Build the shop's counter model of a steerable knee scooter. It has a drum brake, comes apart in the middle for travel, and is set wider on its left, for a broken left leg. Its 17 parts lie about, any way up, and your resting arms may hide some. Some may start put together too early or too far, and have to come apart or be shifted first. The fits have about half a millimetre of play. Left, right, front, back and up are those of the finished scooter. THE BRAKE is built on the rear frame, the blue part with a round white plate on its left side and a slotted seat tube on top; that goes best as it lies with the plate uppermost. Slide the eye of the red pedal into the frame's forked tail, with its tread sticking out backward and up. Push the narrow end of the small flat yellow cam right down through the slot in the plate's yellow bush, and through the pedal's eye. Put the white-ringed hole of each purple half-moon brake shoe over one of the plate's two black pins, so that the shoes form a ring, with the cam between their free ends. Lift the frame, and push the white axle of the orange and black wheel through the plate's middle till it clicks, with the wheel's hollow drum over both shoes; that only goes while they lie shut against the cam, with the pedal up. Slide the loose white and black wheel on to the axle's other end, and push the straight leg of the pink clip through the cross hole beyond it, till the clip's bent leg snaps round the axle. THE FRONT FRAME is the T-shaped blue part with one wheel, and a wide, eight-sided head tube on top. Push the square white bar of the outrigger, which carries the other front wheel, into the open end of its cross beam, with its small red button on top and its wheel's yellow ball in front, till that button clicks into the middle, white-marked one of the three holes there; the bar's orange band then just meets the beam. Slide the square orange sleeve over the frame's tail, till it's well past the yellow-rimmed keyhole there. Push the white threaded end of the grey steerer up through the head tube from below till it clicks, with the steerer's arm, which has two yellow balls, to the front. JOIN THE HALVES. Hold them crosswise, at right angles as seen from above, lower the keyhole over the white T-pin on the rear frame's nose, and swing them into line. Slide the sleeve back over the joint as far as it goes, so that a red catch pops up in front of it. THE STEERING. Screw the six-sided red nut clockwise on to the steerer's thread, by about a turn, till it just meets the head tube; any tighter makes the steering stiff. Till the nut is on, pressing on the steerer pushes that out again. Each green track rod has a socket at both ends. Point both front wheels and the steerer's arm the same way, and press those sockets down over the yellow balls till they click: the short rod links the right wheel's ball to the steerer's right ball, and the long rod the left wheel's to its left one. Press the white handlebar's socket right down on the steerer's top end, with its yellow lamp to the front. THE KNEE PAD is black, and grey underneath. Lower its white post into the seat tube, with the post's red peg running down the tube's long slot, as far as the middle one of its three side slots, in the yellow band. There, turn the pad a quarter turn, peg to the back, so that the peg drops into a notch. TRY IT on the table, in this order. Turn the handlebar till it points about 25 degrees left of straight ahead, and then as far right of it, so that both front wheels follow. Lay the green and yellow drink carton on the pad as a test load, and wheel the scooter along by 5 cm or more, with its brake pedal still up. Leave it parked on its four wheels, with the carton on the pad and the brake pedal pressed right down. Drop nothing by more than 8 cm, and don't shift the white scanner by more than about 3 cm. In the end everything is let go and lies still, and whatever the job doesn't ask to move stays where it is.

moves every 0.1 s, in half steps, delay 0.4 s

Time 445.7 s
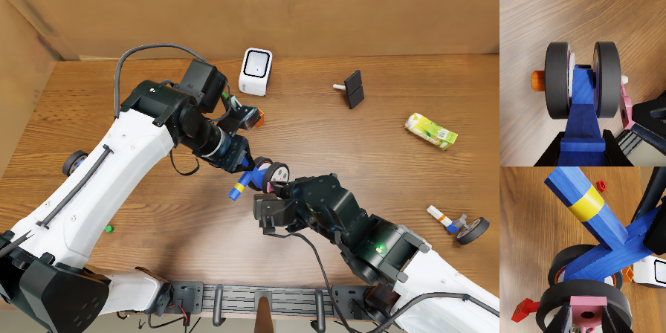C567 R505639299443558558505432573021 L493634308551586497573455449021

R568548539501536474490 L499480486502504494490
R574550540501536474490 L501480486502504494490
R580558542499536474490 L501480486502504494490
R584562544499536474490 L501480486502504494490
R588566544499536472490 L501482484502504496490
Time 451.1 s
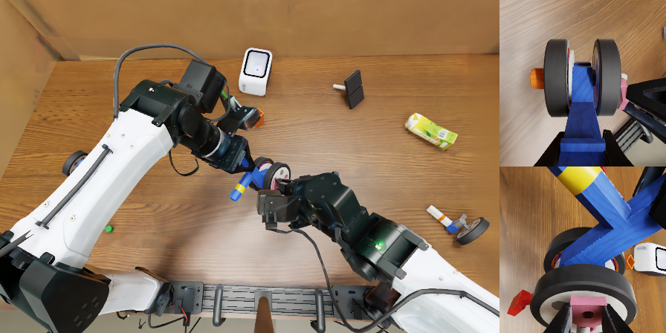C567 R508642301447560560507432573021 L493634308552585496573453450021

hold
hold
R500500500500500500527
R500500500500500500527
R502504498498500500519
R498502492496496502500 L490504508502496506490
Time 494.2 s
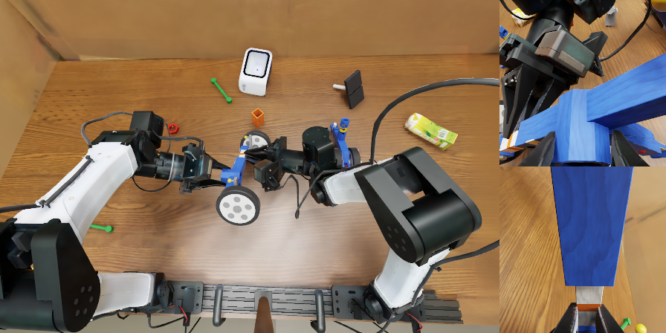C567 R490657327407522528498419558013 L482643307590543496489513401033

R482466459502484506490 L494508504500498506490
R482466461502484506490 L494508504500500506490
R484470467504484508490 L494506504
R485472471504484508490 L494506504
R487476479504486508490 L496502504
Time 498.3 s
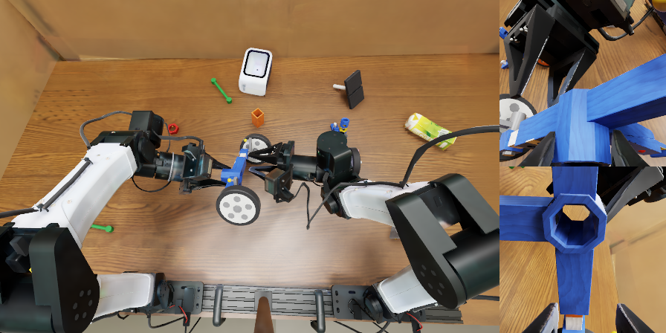C567 R493647317404516521498417555039 L482642307590543496490512401033

R525532523498520490500
R519530523498518490500
R517528523498518490500
R517526525498518490500
R517528525498518490500
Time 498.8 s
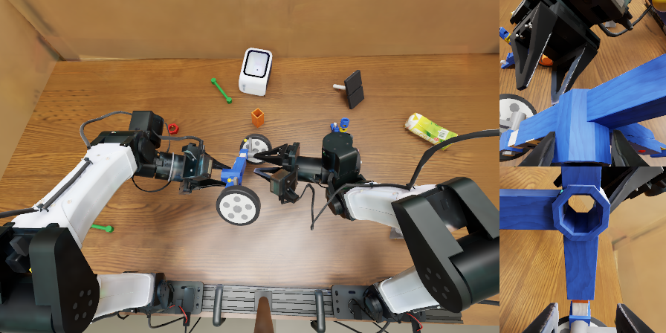C567 R496648316404517522499418557039 L482642307590543496490512401033

R515526525500518490500
R513524525500518492500
R511522521500516492500
R509518518498512494500
R507514514498510496500
R504510508498506498500
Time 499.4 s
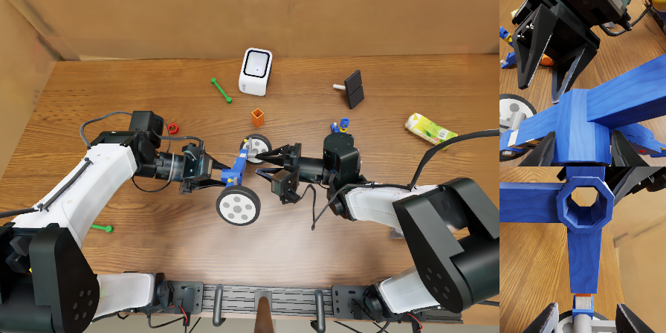C567 R497649317405518524498418557039 L482642307590543496490512401033

R502510504
R500506500
hold
hold
hold
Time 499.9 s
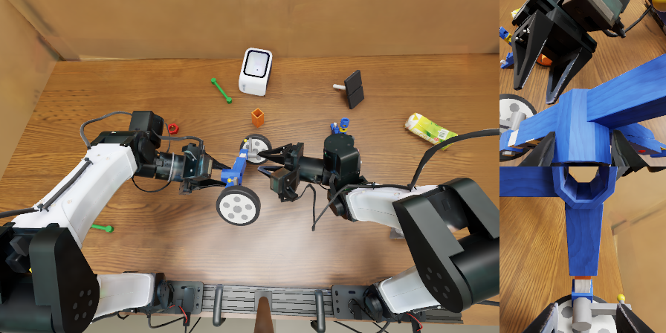C567 R498651319407521530500418557039 L482642307590543496490512401033

L480500503500480500490
L460500504500460500490
L444496505496444500490
L438494507488436499490
R500504508492504500524 L458502506482454499490
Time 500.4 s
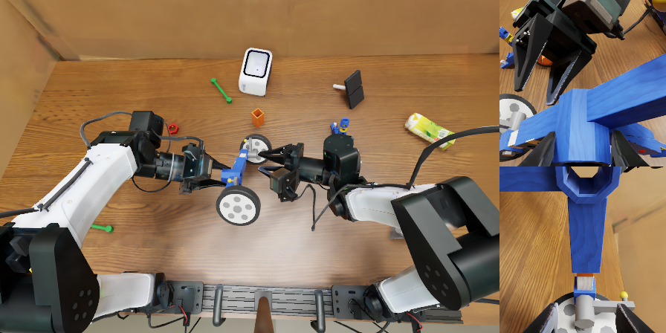C567 R498651319407521530500418557039 L482643307590543498491514401033

R501508518486510501524 L476506505480472499490
R506516542470524499511 L488508509486486501490
R509522566458538500500 L490506510492490502490
R510518590450548500500 L492504510496494502490
R509514604446556501500 L492504510498494502490
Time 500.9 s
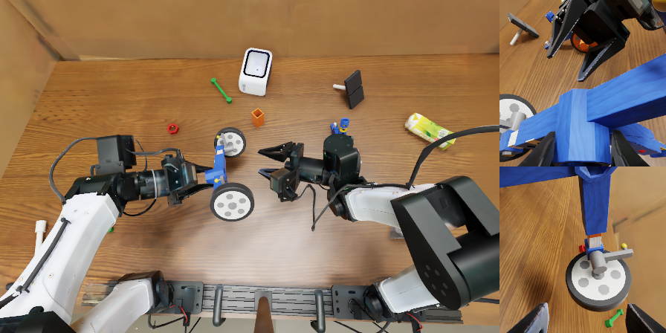C567 R498652320407522530501420560062 L473642307588541525521515403033

R511514608444558501500 L494502508
R511514608444560503500 L496502504
R511514606446562503500
R511514604446562503500
R511512606446562503500
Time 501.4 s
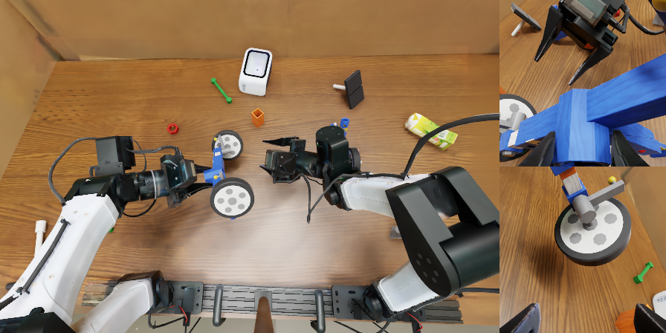C567 R501661332419540543518447583062 L472642308587542527524512404033

R507510606446560503500
R501510600456554502500
R495510594464548504500
R489510573478536503500
R485506553488524503500
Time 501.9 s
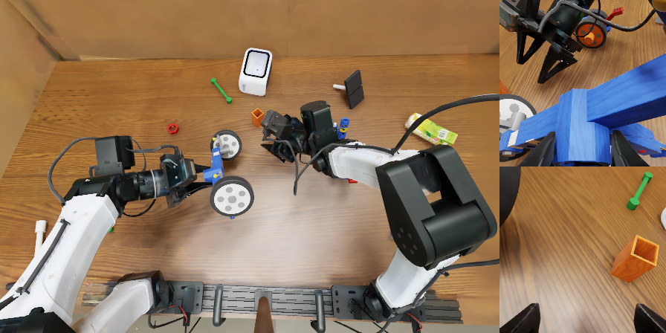C567 R505669349439563547550485585062 L472643308586543527525511404033

R486496533496512502500
R485486521
R485480515
R485480515
R485480515
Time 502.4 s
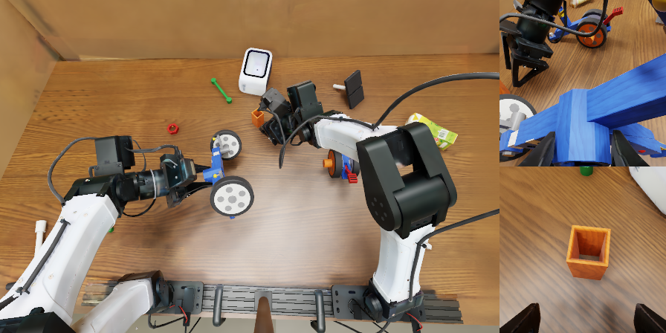C567 R506675360449572547568501573062 L472643308586543527525511404033

R485480515506498500500
R486484509
R490492502
R494498500
R498498502
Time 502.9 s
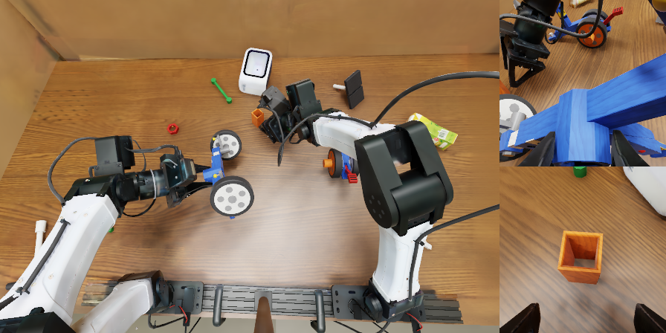C567 R505674362449572548569500572062 L472643308586543527525511404033

hold
hold
hold
hold
R494506504500504498491
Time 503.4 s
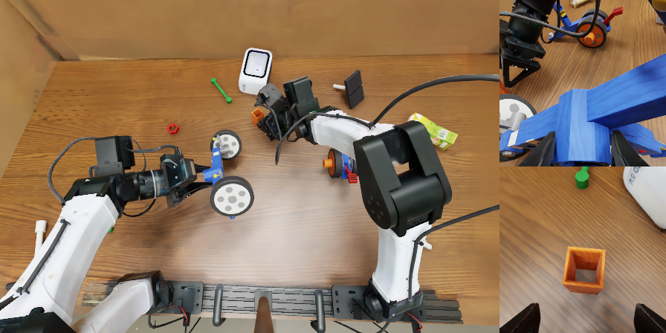C567 R503673362449571548569500573062 L472643308586543527525511404033

R488512509502510498491
R483520515502514496495
R481524519502518496500
R485520523504518498500
R493510518504514500500
R497506516502512500500
R499504518502508500500
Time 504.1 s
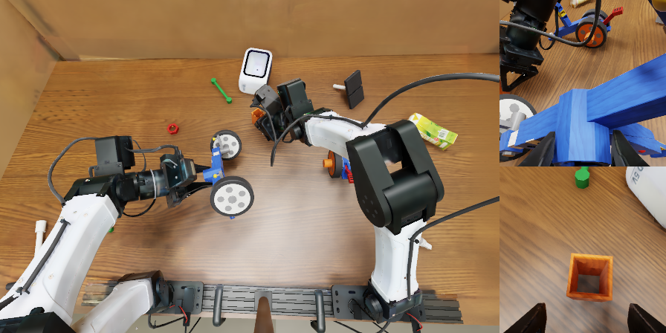C567 R500676363452572550571498570054 L472643308586543527525511404033

R495506518502506502500
R493510514
R494508510
R494506510
R493504512
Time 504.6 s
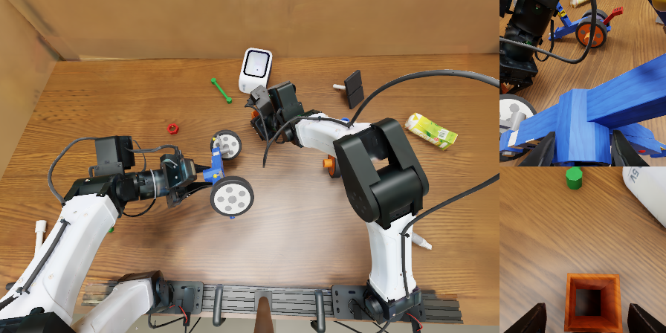C567 R498679366456572553575496567054 L472643308586543527525511404033

R494500510
R496500506
R498496506
R498496506
R498496506
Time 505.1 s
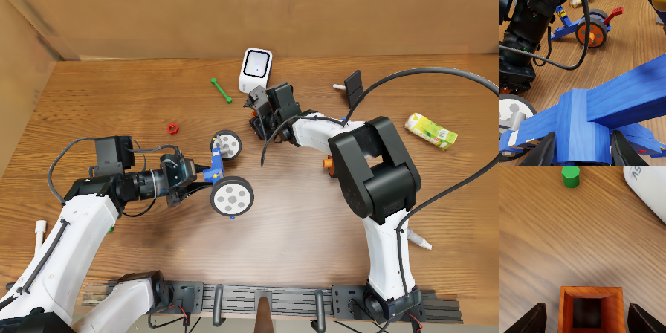C567 R498681367457573553575496566054 L472643308586543527525511404033

R498496504
R498498504
hold
hold
hold
hold
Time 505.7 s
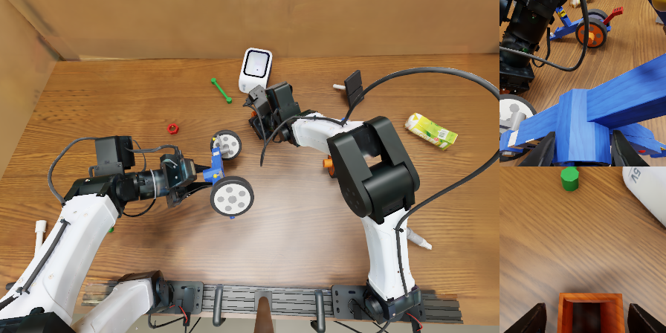C567 R497681368456572554575496566054 L472643308586543527525511404033

hold
R500500500500500500460
R500498500500500500460
R500498500500500500476
R500500500500500500482
R500500500500500500482
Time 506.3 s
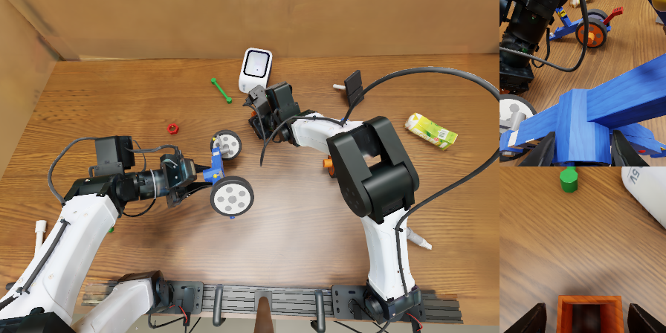C567 R497681368456572554576497565032 L472643308586543527525511404033

R500500500500500500482
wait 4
R500484498 L498498502492496498490
R500470494 L496496502484492497490
R501438474502502510490 L490488504464484492490
R500408454507504520490 L486482509447476489490
R500382424510506532490 L481472519437468485490
R497370406510506540490 L479468525429464485490
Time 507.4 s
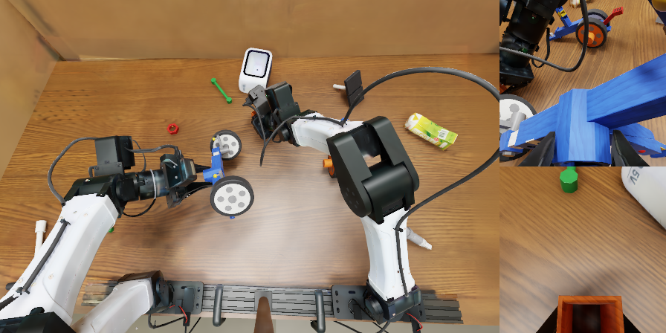C567 R497681368457572554576497565027 L472643308586543527526509404033

R497380390506506544490 L479470523423462484490
R496394382502504546490 L479472523423462484490
R498404380500504546490 L477478523421462486490
R500408380500504546490 L477482523421462486490
R502406382500506548490 L477492523421462486490
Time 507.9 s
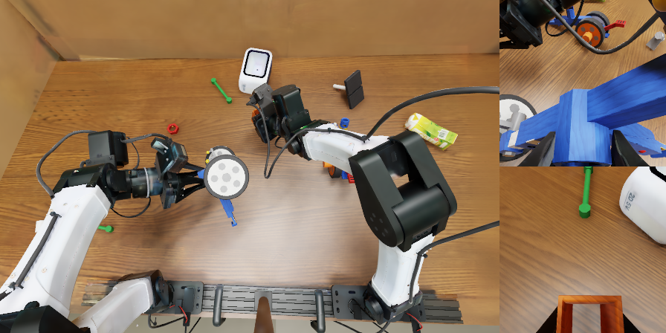C567 R497662356448559562579504562027 L469639307586545524541467415033

R502408382500506548490 L477502521421462486490
R506412386500506546490 L477512519419462486490
R511416387500508544490 L477516519417462486490
R515418393500512544490 L477518519417462486490
R517420397500512544490 L477518519417462486490
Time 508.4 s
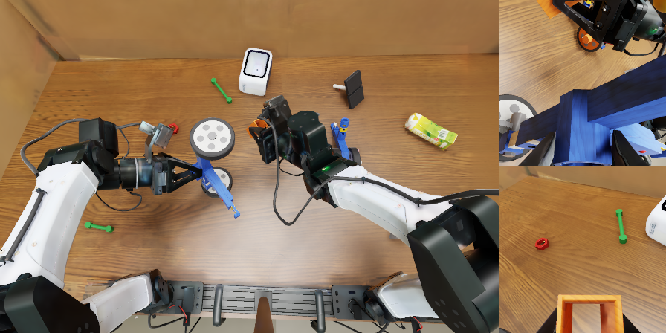C567 R495641334435536567576524561027 L466637308586546520550427454033

R516432411500514540490 L477518517421464488490
R512448425500516536490 L479518517423466488490
R510480453497514524490 L483514515437472491490
R509506480495514514490 L485510513452480494490
R514520495494512506490 L490504510470488497490
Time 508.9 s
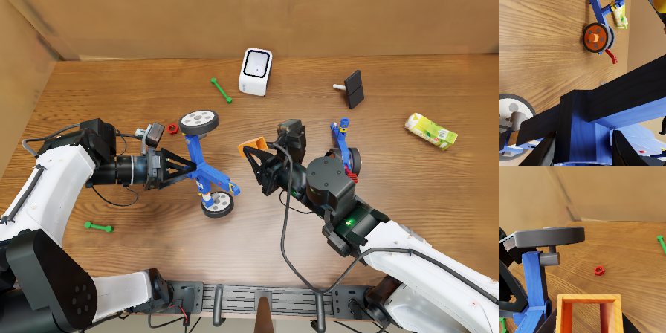C567 R493620311428511568566543562027 L462640309587546517545411509033

R516526499494510500490 L492502510482494501490
R516530499496508496490 L494502508488496503490
R514528497496504496490 L494502508492498502490
R512528497496504496490 L494502508494500502490
R512528495 L494502508494500502490
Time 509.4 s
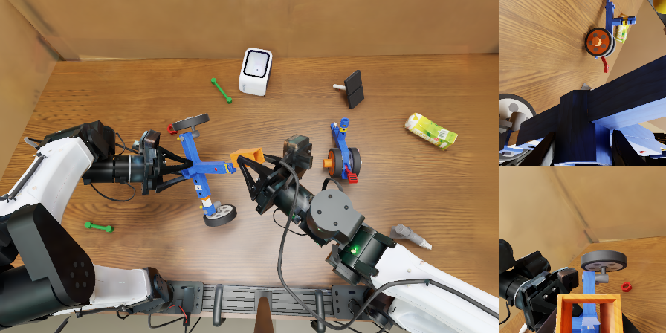C567 R492614306430501572562551560027 L461642310588545515537415538033

R510520498 L494502504
R506506498 L496504502
R504498498
R502496498
R502496498
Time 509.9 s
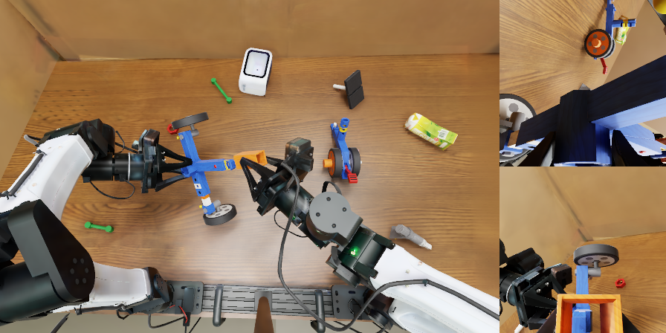C567 R493618306432504573564551557027 L460642311588545515537416540033

hold
hold
hold
hold
hold
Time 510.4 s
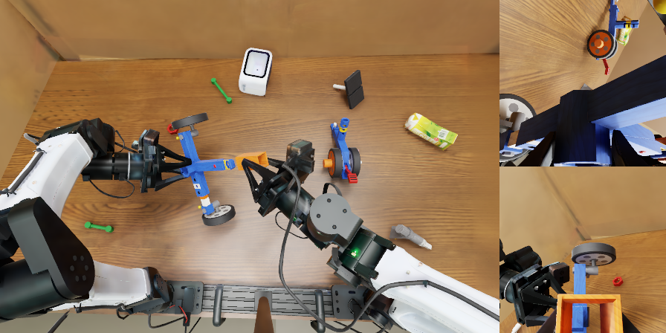C567 R493617305432504573564551557027 L460642311587546514537417541033

R500506498502498498490
R500510498
R496516498
R492518498504498498490
R490520500
R488522505
R484514507500500498490
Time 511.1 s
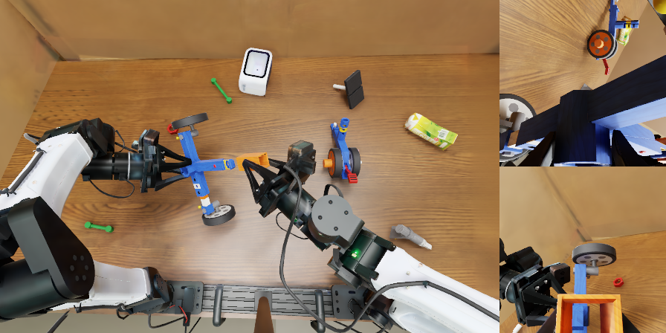C567 R494618305432502573564551557027 L460642311587546514537417541033

R486508507
R488508507
R492506506498502498490
R492502504
R494500506
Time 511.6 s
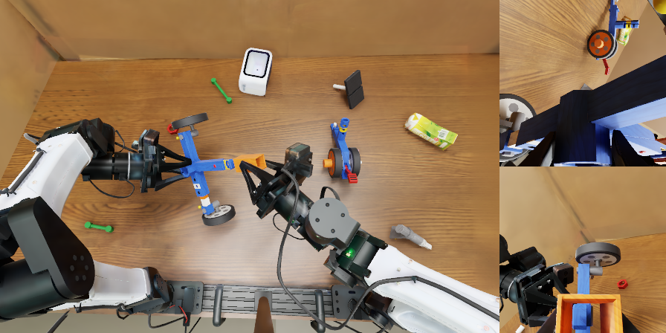C567 R492619305431500572562552559027 L460642311587546514537417541033

R494500506
R494500506
R494498506
R496494504
R496490504
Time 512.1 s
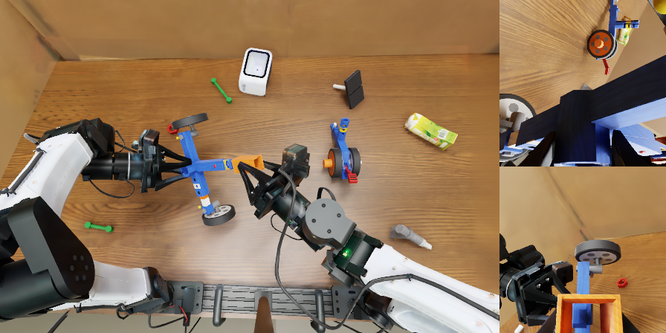C567 R491620305431501573563552558027 L460642311587546514537417541033

R496490504
R496490502
R498490502
R500494502
hold
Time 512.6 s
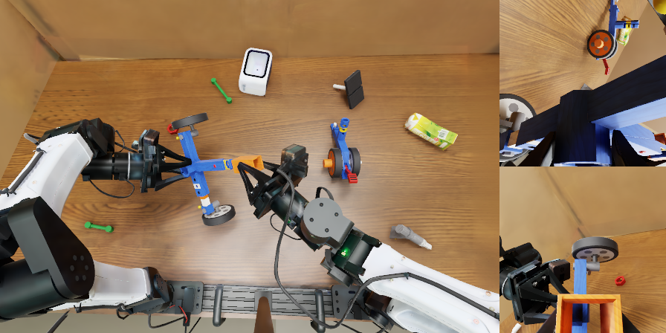C567 R491621305432502573563551558027 L460642311587546514537417541033

hold
hold
R498502500
R496502500
R494504502
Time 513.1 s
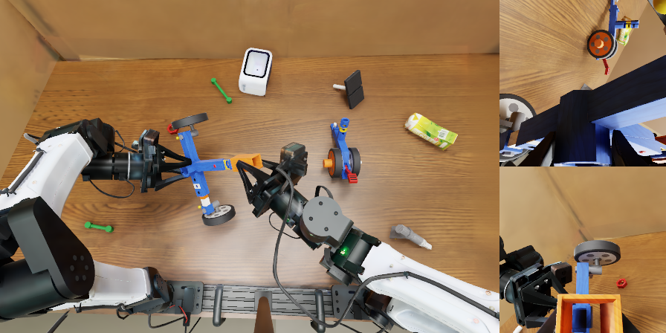C567 R491620306432501573563551558027 L460642311587546514537417541033

R494502502
R492502500
R492504500
R490506500
R492508500
R492508500
R492510500
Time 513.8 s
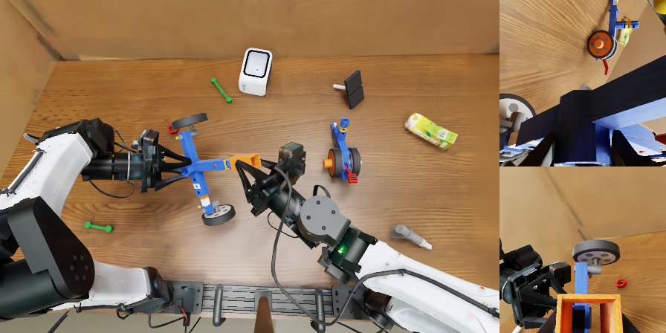C567 R490621306432501573563552558027 L460642311587546514537417541033

R494508502
R492508502
R494508500
R496508500
R498508500
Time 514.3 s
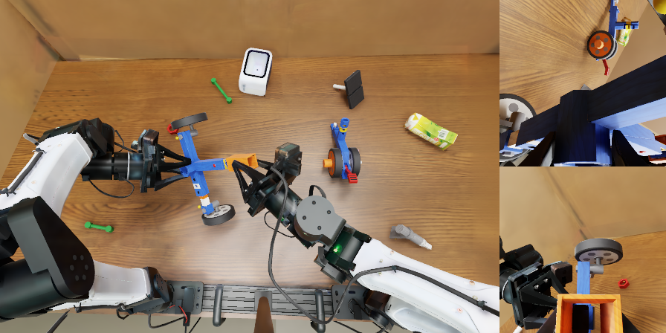C567 R488621307432501573563552558027 L459642311587546515537417542033

R498506500
R498506498
R500504500
R500504500
hold
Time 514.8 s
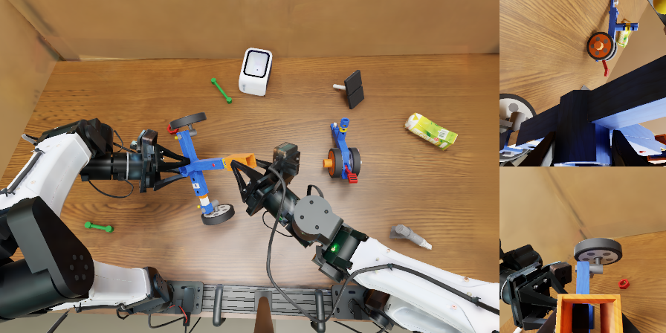C567 R487622307432501573563552558027 L459642311587546515537417542033

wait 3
R496504502
R492508504498498498490
R488510505
R486510505
R488508505
R488508505
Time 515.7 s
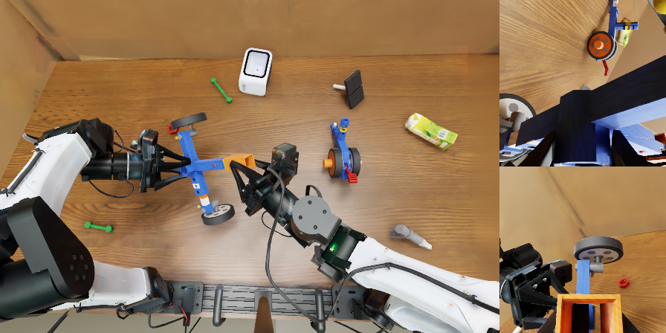C567 R487622307431501573563552558027 L459642311587546515537417542033

R488508505
R488508505
R488508505
R488508505
R490508504
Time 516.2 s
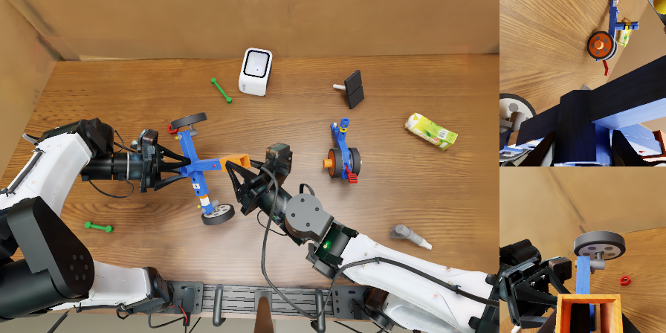C567 R484624308431502572563552559027 L459642311587546515537417541033

R490508504
R488510505
R488510505
R486510505
R484510505
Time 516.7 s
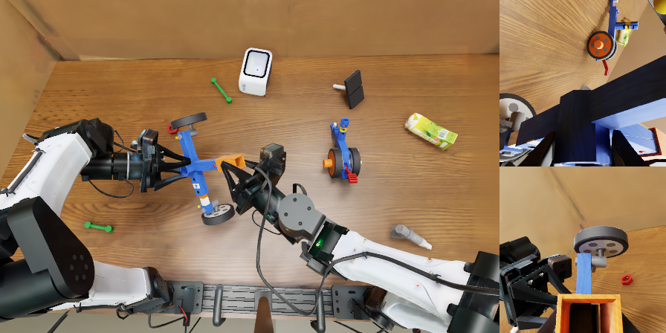C567 R482626308431502572563552559027 L459642311587546515537417541033

R486510505
R500500500
R500500500 L504496498
L504496498
L504496498
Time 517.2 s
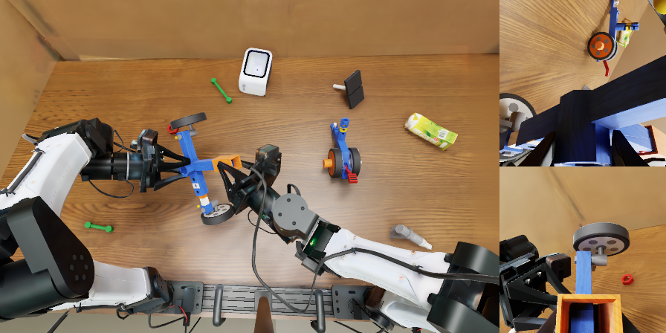C567 R480628309431502572563552558027 L459642311587547515538417541033

R498502498500498500490 L508492498
R498506496498496500490 L510490500502500494490
R496510494496494498490 L512486499502500492490
R496514492496492498490 L514482499502500490490
R496516490496490498490 L518480499504500490490
R493520488494488498490 L520476499503500488490
R487524489494488498490 L518476499503500488490
R483526489494488498490 L518478499503500488490
R479530489494488498490 L518478499503500488490
R476534491494488496490 L518478499503500488490
R474536493494488496490 L520476497501500488490
R472536493494488496490 L520476497501502488490
R480530493496490496490 L514478499504500490490
R488524491496492496490 L504484504506496492490
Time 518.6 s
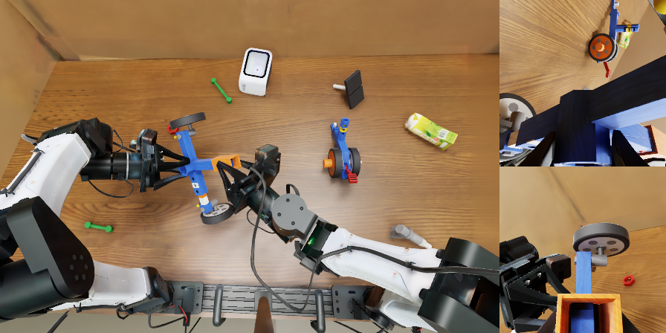C567 R479628309431500572562553559027 L459643312587547516538417541033

R488522491496492494490 L504484504504496492490
R488522491496492494490 L504484504504498492490
R488522491496492494490 L504484504504498494490
R488522491496492494490 L504484504504498494490
R488522491496492494490 L504484504504498494490
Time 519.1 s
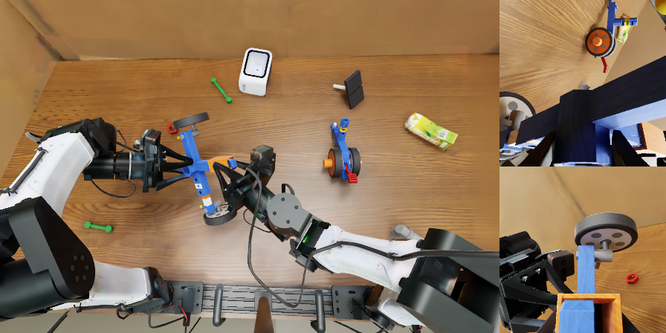C567 R477630310430501571561553559027 L461641311588545514537416541033

R488522491496492494490 L504486504504498494490
R488522491496492494490 L502486504504498494490
R488522491496492494490 L504486504504498494490
R486524491493492488490 L504486504504498494490
R484524491491494480490 L504486504504498494490
R486524491494492490490 L502486504504498494490
R493524488500492502490 L496492504
R491532486500492510490 L496498504
R491538486499492512490 L496502502
R491540486494494504490
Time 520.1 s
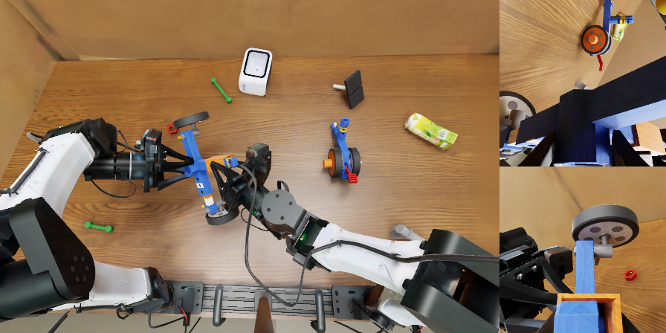C567 R476630311430504571563552558027 L462640311590542514533415541033

R491538484492496494490
R491536484491500488490
R489536486493502486490
R487534489489494488490 L502498502
R485532489486486491490 L502496502
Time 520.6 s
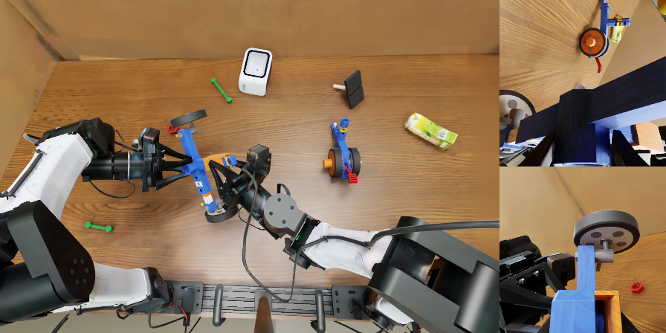C567 R475630311430495572559552561027 L461640311589543515534415539033

R486534491484480493490 L504496502
R484536491482474493490 L504498502
R479538485484478491490 L504498500
R481538483487484487490
R483538481489490485490
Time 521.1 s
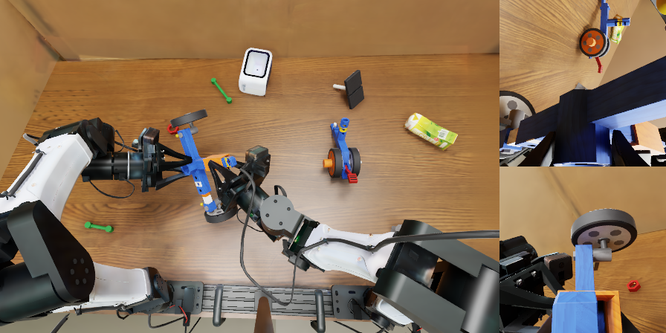C567 R475630311432498573561553559027 L461640311589543516534415540033

R487538485491494482490
R489540483494494490490 L502504500504504502490
R489542483496492500490 L500504500504504504490
R489548483496492498490 L500506500504504504490
R491548480492490494490 L502506498
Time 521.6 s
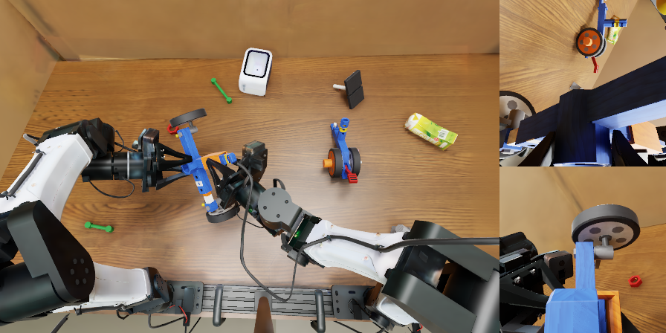C567 R474630312430502572561553559027 L461639311590541516531415543033

R493544480490490492490 L504502498
R493542480490490492490 L504502498
R493542480490490492490 L504502498
R493542480490490492490 L504502498
R493542480490490492490 L504502498
